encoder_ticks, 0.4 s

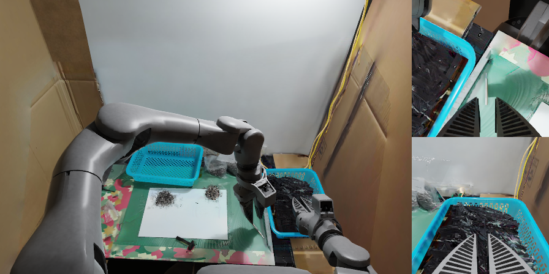R joints -115 5 6 -146 -12 -53 20, 503 -239 87, 88 8 -47, 9 -100 0, 15. L joints -13 14 114 -88 -20 8 -60, 449 -90 64, -6 -17 -98, -53 84 -11, 25. Camera -108 47 878, 76 4 -65, 5 -100 0
743,2107,2117,382,1909,1449,2281,15,1902,2209,3344,1041,1817,2144,1367,25

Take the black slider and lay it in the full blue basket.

744,2109,2122,380,1915,1446,2284,32,1906,2212,3349,1033,1820,2153,1382,25
